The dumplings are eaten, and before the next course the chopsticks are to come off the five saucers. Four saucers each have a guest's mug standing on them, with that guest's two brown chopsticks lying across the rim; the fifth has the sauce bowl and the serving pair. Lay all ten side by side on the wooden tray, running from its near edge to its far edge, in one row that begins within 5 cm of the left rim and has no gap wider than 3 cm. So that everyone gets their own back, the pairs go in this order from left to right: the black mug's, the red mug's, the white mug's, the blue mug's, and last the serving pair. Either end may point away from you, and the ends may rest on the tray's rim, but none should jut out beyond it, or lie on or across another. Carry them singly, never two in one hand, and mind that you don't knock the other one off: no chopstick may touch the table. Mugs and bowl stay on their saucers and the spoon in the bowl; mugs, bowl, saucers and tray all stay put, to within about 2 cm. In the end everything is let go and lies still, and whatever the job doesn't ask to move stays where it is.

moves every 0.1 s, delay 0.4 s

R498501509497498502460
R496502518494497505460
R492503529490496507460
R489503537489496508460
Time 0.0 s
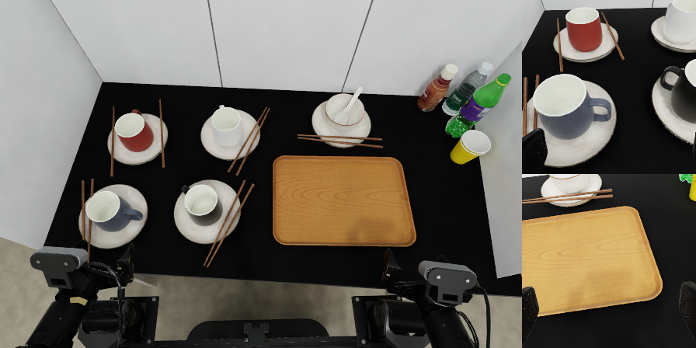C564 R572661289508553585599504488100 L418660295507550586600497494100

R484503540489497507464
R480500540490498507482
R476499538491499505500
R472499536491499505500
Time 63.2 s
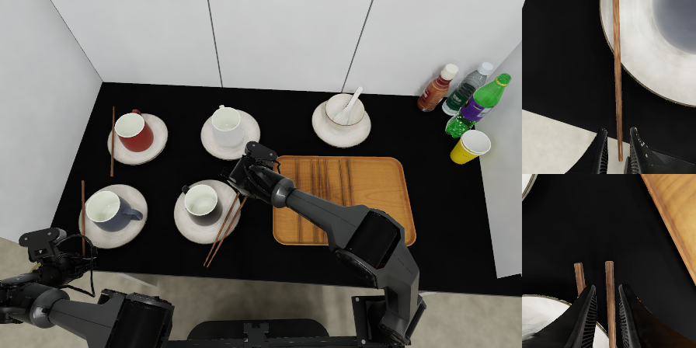C564 R488693340499596529588515456016 L386694293488590541597502525016

R499509500
R498512501
R497513502
R496512503
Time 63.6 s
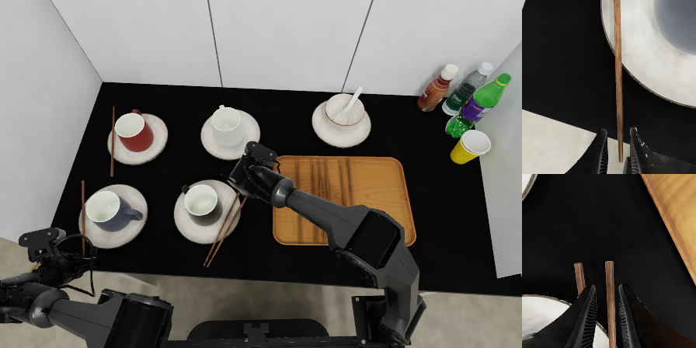C564 R488693340499596529588515456016 L386694293488590541597501525016

R496512502
R495512502
R495511503
R495508502
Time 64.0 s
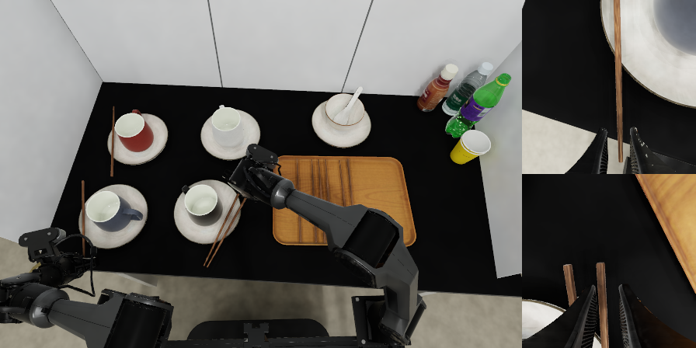C564 R489696340500596528588513455016 L386694293488590541597501525016

R496505502
R496504502
R496503502
R496503502
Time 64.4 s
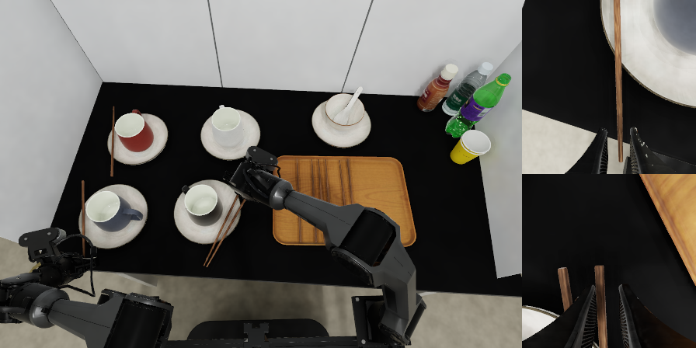C564 R489698340500596528588513455016 L386694293488591541597501525016

R497503501
R498502500
hold
hold
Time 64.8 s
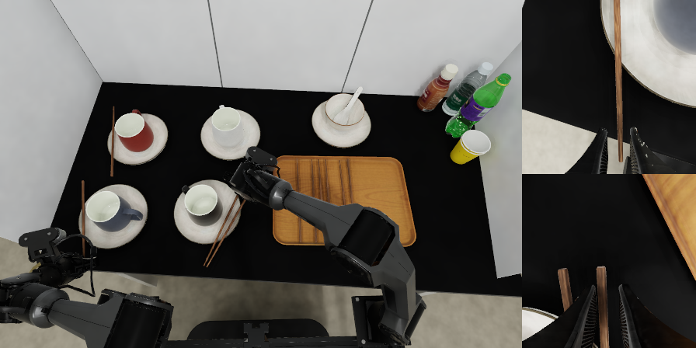C564 R488699340500596529588513455016 L386694293488591541597501525016

hold
R500500500499500499484
R500500500499500499484
R500499500500500499495
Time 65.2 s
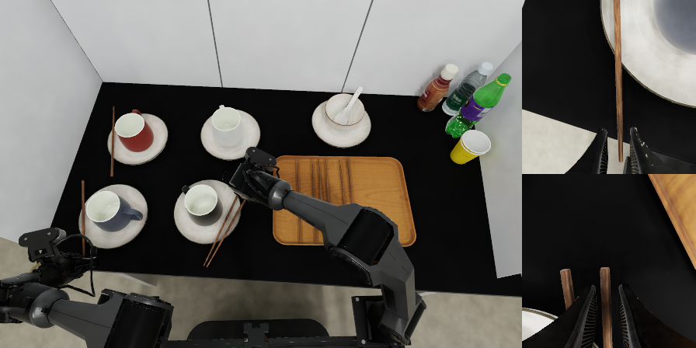C564 R488700341499596529588514455016 L386694293488591541597501525016

hold
hold
R500491501
R501482501
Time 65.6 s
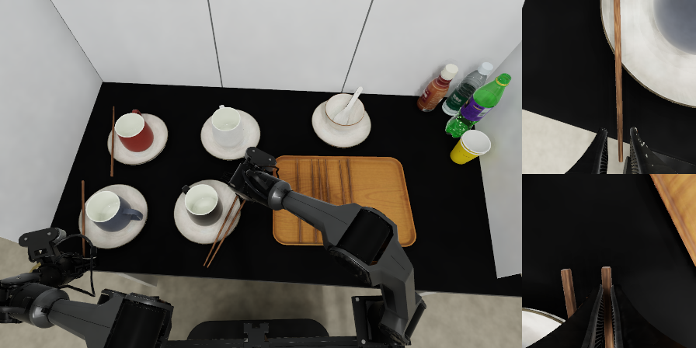C564 R488700341499596529588514455005 L386694293488591541597501525016

R507480506499496499496
R514481512499493498496
R522488520499489497496
R529493526499487497496
R531496529499485496496
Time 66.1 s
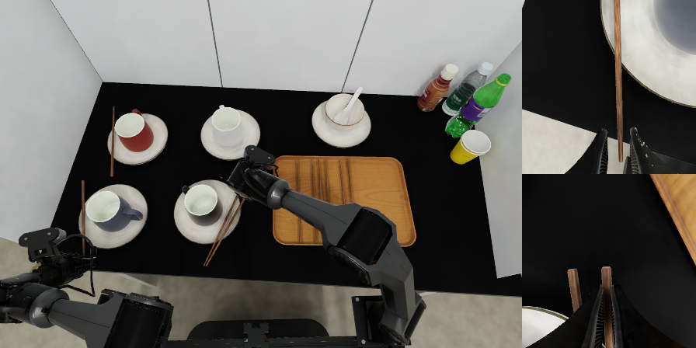C564 R487698341500596529589514456005 L386694293488591541597501525016

R532497530499484496496
R532498529499484496496
R530500527499485497496
R520499520500489498496
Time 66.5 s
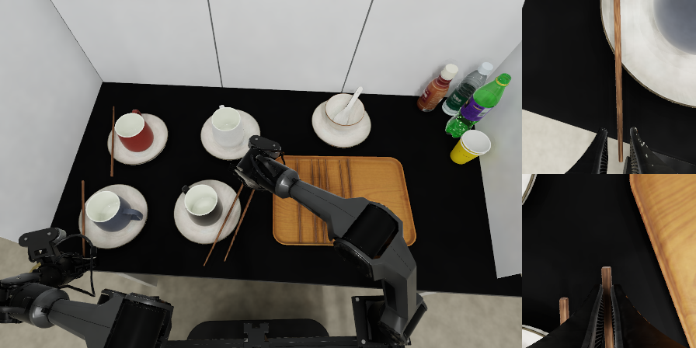C564 R494696347501596528594508467005 L386694293488591541597501525016

R516500518500491499496
R513500517501491500496
R513500516501492500496
R511499516501493500496
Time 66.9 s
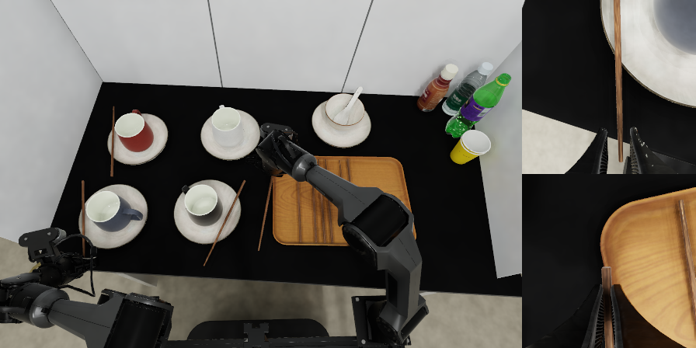C564 R505697356502597525599502483005 L386694293488591541597501525016

R507499511501496501496
R503501508501497501496
R502503506
R502505506
